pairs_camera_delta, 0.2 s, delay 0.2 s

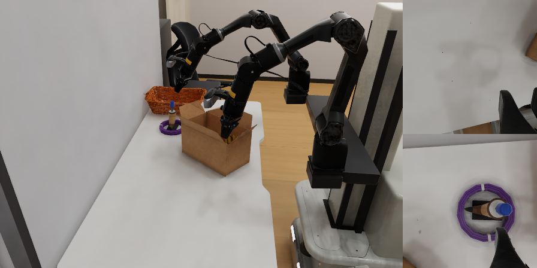R -104 -208 1487, -46 73 51, 17 -49 86, 36. L 75 -5 1029, -24 80 55, 32 -47 82, 23. Camera 758, 0 -87 -49

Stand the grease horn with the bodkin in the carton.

R: position x=-4 y=+3 z=+3 rotation rx=-0.1 ry=-0.1 rz=+0.6 grip=+1 | L: position x=+0 y=+0 z=+0 rotation rx=+0.0 ry=+0.0 rz=+0.0 grip=+1
